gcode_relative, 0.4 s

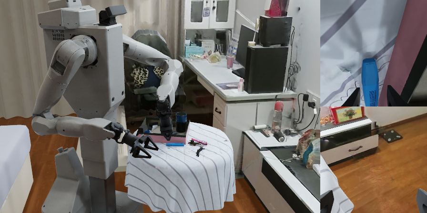R 439 -254 118, 93 -2 -36, -2 -100 0, 89. L 413 53 56, 7 23 -97, -32 93 20, 28. Camera 964 -1594 876, -32 88 -34, 94 34 0

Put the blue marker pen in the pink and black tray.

T2 G91 G1 X-2.3 Y-0.1 Z-9.6 A0.1 B0.1 C-0.1 S28.0
